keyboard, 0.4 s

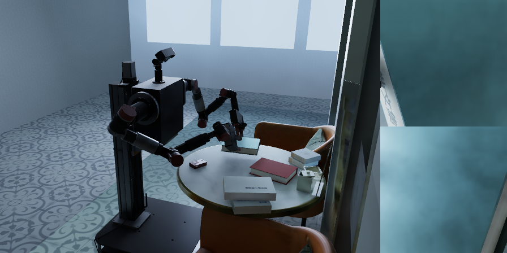R 276 801 1901, 46 61 64, 8 69 -72, 70. L 308 802 2014, 10 73 -68, -45 -57 -69, 70. Base. Head 0 51. Camera 909, 0 34 94, 100 0 0

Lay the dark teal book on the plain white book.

R> a1 r11 s13 L> r8 s12 i2 q1 j1 B 0 0 0.1
